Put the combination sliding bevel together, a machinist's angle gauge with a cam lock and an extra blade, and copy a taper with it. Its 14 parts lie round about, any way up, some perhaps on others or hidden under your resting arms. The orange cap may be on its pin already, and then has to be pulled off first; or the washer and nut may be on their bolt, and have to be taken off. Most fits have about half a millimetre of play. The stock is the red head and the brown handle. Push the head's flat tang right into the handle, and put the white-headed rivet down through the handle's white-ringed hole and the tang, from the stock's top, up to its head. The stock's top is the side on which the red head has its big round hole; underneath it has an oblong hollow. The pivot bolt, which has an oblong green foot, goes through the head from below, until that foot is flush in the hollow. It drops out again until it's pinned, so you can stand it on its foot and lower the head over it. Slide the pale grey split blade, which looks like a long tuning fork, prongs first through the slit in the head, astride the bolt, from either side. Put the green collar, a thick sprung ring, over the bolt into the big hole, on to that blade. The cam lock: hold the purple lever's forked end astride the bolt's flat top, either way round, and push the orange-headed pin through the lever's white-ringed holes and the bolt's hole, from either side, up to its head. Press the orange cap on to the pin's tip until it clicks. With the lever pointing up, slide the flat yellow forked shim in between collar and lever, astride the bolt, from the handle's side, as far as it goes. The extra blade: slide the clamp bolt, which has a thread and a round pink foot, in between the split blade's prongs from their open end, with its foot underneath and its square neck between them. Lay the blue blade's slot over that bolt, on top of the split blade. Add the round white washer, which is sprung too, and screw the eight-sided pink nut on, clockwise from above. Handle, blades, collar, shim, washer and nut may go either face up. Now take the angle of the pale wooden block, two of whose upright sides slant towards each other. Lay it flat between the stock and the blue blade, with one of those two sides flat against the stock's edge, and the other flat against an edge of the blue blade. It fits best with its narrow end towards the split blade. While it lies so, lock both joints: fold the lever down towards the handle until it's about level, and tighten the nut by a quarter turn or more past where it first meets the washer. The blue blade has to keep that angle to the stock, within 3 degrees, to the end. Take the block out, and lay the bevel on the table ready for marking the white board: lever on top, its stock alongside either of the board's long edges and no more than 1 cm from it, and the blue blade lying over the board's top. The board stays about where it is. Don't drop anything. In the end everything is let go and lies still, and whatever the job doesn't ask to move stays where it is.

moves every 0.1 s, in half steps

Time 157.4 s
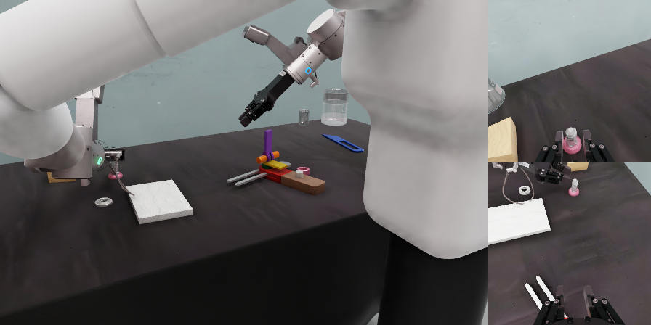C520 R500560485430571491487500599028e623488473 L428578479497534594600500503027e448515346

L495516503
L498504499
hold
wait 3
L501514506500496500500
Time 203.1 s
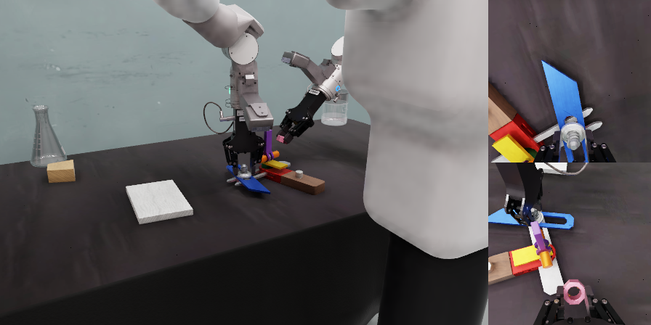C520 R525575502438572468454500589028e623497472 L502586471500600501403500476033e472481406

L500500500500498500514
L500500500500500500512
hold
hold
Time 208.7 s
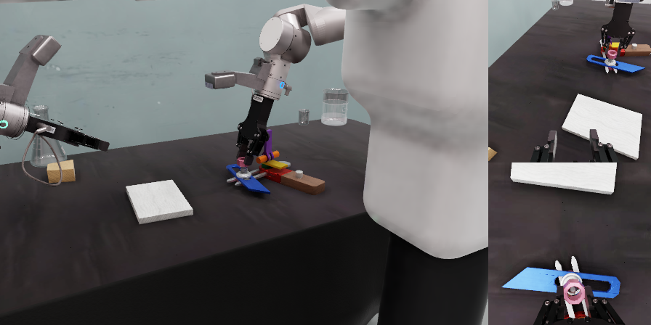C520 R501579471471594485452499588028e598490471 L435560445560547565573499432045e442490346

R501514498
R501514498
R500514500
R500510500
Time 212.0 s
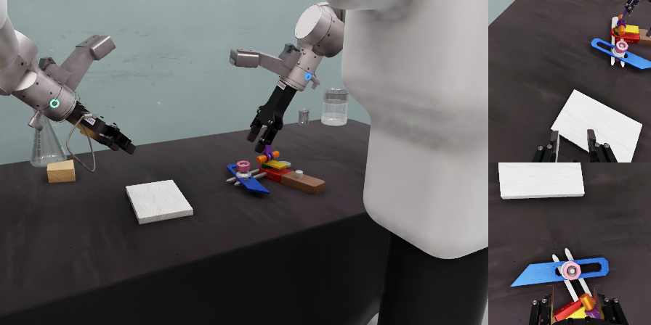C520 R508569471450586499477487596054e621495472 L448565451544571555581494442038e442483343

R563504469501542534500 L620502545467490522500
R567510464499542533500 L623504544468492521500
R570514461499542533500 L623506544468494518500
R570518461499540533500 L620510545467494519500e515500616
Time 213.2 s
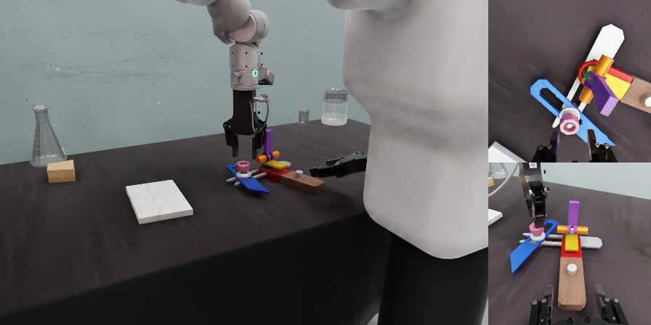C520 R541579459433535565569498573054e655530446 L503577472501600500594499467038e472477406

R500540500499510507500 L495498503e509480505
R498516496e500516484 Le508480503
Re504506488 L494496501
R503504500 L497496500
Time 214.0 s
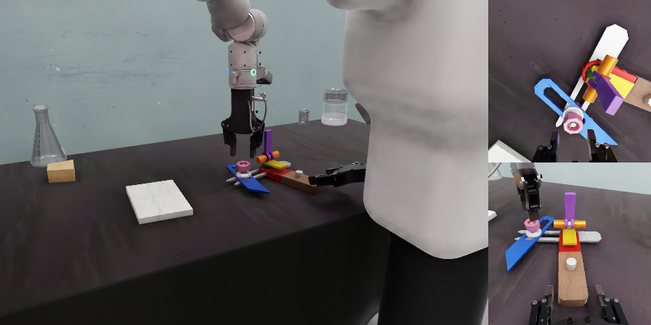C520 R541582459434534567571500571054e654534443 L502576472501600499594499467038e473475406

hold
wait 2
R495510506 L502510501500494500500
R491518511 L502518501500490500500
R491520511 L497520500499492502500
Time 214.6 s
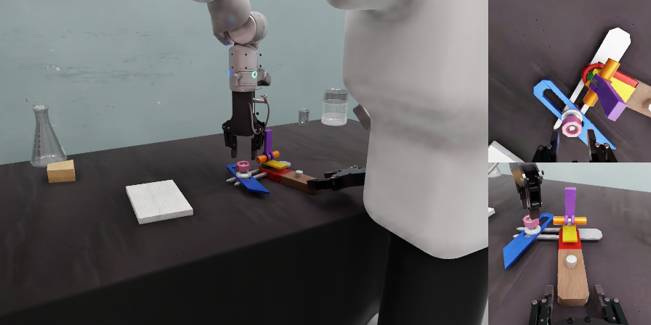C520 R540585460434534566571500571054e653535443 L502578472501600500596499471038e474475407

R494510508 L498516499e517488508
R495508506e505510484 L500514500e517486508
R492508507e505512481 L494510501
R496516505 L494510501
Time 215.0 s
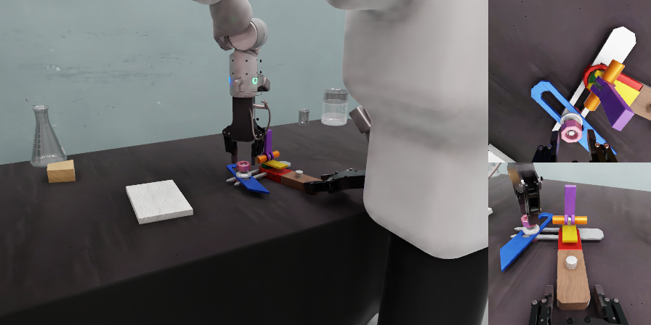C520 R539587461434534567571500571054e653536441 L502580472501600499596499472038e476474408

R495514503 L497512500
R494512508 L500514500
R496506505 L500510500
L500504500
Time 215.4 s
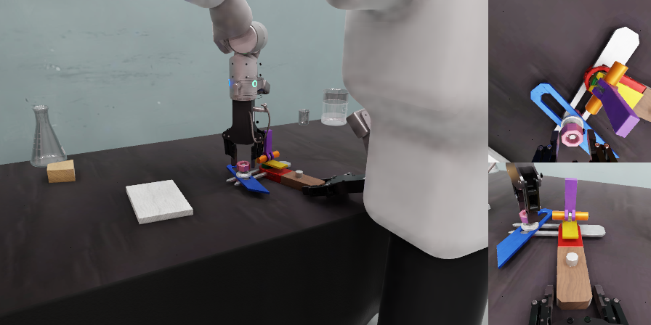C520 R538589462434534566571499571054e652537441 L502582472501600499596499472038e476475408

Re505504491
R499498502500500500460e505504491 L500502500500498500461
R500500500500500500460 L500502500500498500461
R498500499500500500460 L497502500500500500473
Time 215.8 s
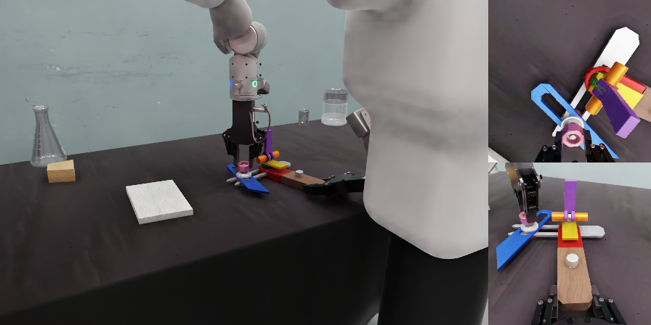C520 R538589462434534567571499571042e653538440 L502582472501600499596499473028e476475408

R498500499500500500460 L499502502500500500473
R498500499500500500460 L500502500500500500473
R500500500500500500460
hold
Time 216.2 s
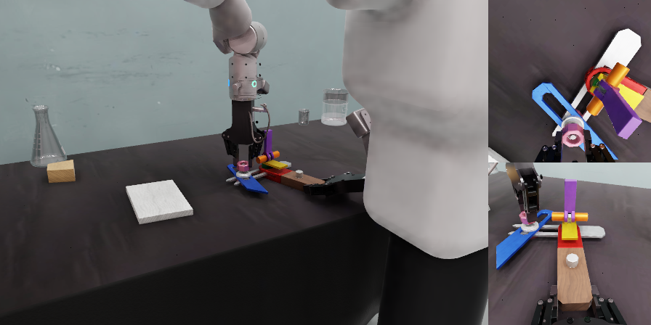C520 R538589462434534567571500571042e652538440 L502582472501600499596499473028e476475408

hold
hold
hold
L500500500500522500490
L500500500500544500490
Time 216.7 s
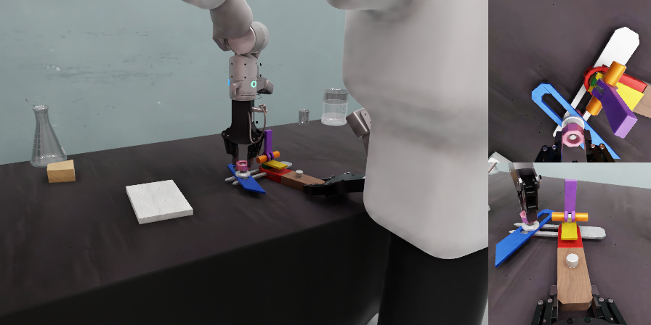C520 R538589462434534567571500571042e653538440 L502582473500600500592500461028e476475408

L507502495498550499490
L505502494498552499490e513472503
L504502495498552499490e519464505
L499502494499554502490
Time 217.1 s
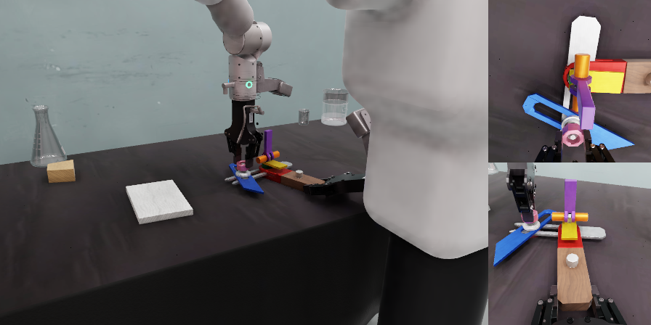C520 R538589462434534567571500571042e653538440 L502582473500600500571500429028e477472408

L501502493497554500490
L501502493497554500490
L499502494499552502490e488506496
L499502494499552502490e479516491
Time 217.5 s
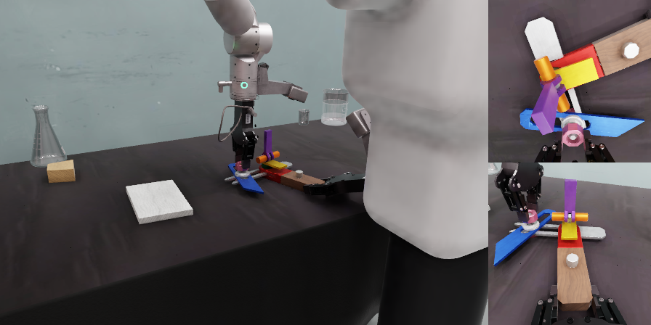C520 R538589462434534567571500571042e653538440 L502582473498600500537500407028e478469409

L508502496498550496490
L507502495500552497490
L501502496498552499490
L502502494497552500490e482518493
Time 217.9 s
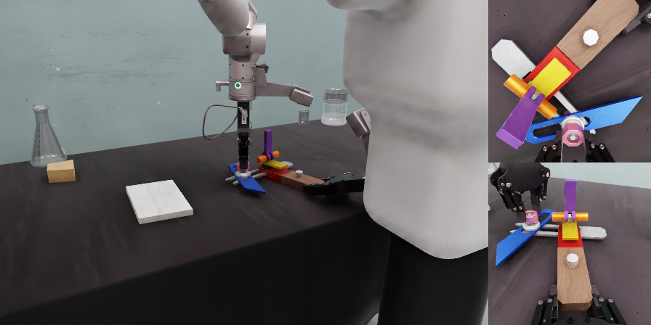C520 R538589462434534567571500571042e653538440 L502582473500600500504500400028e477469408

L501502496499552502490e476526491
L508502496500550497490
L505502497498552499490
L502502497498552499490
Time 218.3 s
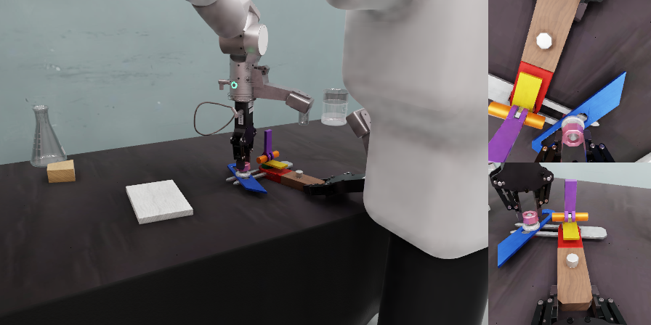C520 R538589462434534567571500571042e653538440 L502583472499600500465500406028e475472407

L500502497498552499490e488518496
L501502496500554500490e487522494
L504502498498552499490
L502502497498550499490
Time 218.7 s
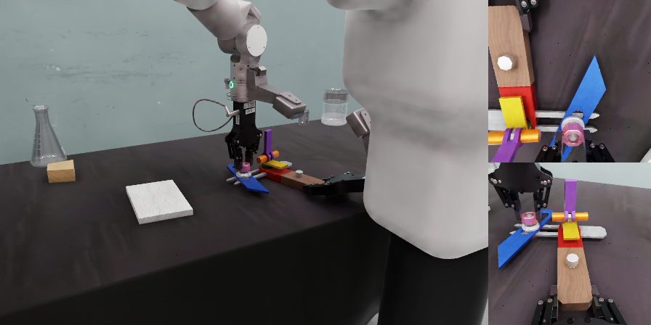C520 R538589462434534567571500571042e653538440 L502583472499600500428499431028e473475407

L501502498500552500490
L500500500500552500490e494516498
L500500500499552502490e493522499
L503502500498550499490
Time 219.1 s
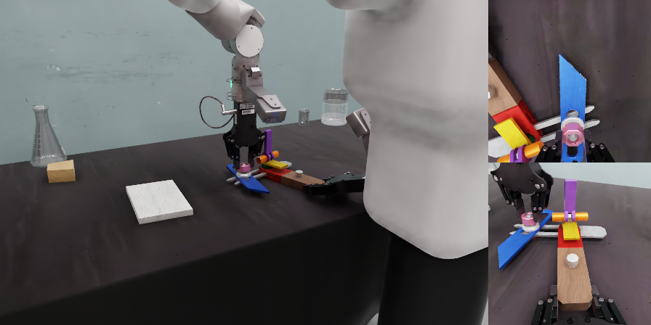C520 R538589462434534567571500571042e653538440 L502583472498600500406499465028e473477407

L503502500500550497490
L500502500500552500490
L500502500500552500490
L503500500498550499490
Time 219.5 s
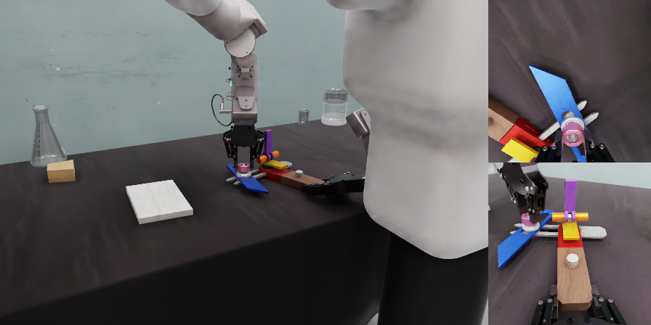C520 R538589462434534567571500571042e653538440 L502583472499600501400499504028e473479407

L503502500498550499490
L504502498498552499490
L505502497500550497490
L507502498500550497490e517474508
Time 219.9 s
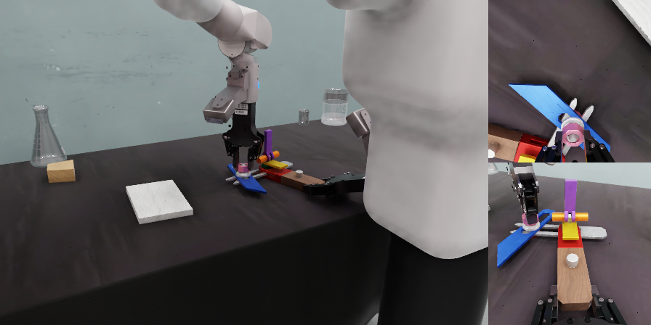C520 R538589462434534567571500571042e653538440 L502583472500600501409499541028e473482407

L505502497498552499490e530450516
L495500496499556504490
L495500496500554503490
L497502495499554502490
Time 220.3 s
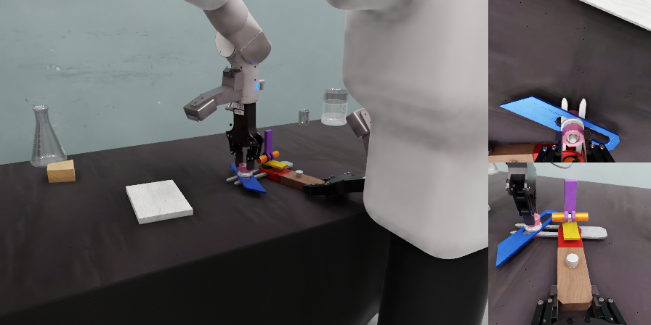C520 R538589462434534567571500571042e653538440 L503583472501600502432499573028e478475409

L497502495499554502490
L497500498499552502490e502502501
L497500498499552502490e494510498
L504502498498550499490
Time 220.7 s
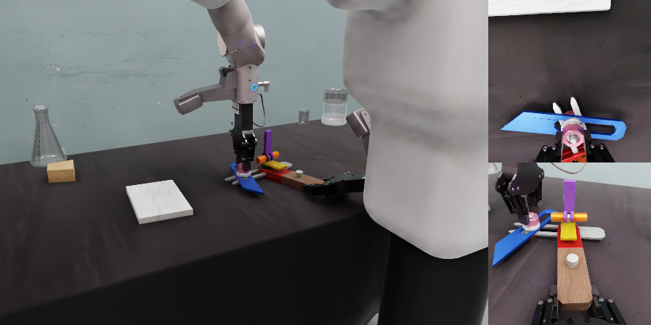C520 R538589462434534567571500571042e653538440 L502584472500600501466499594028e480474410

L504502498500552500490
L503502500500552500490
L502502497500554500490e498500499
L502502497500554500490e498500499
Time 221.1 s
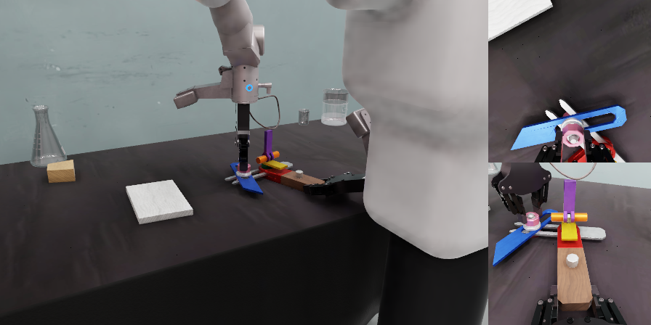C520 R538589462434534567571500571042e653538440 L502584473500600502505498600028e480473410

L505502497498530499490
L502502497498506499490
L502502497
L502502497
hold
L502502497
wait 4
L502502497500500500514
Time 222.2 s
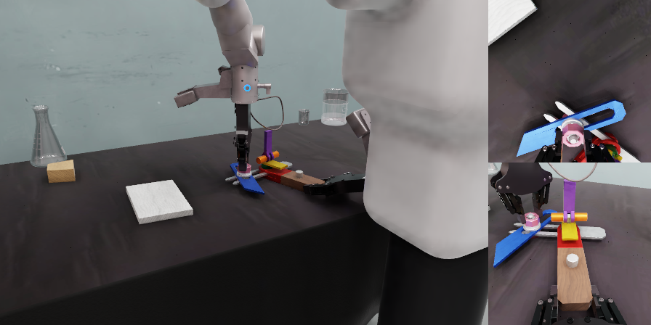C520 R538589462434534567571500571042e653538440 L502584472501600501513499599028e480473410

L502502497500500500514
L502500497500500500511
hold
hold
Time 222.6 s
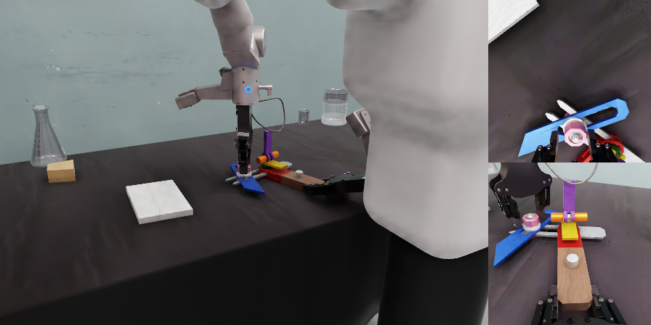C520 R538589462434534567571500571042e653538440 L502584471501600501513499599039e480472410

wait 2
L499486502
L499472502500498500500
L499476502500472500500
L500484503500450500500
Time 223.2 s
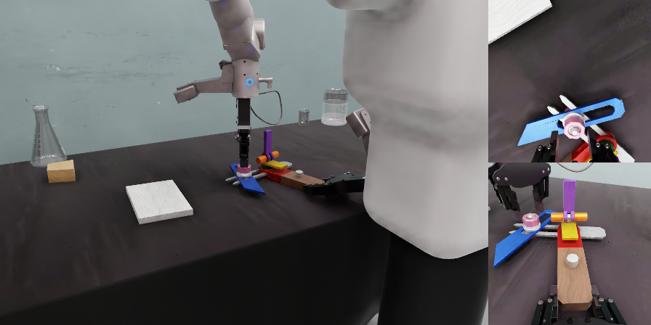C520 R538589462434534567571500571042e653538440 L502580472500600501499499600039e480471410

L500494500500452500500
L502498501500458500500
L500500500500458500500
L502500501501458498500
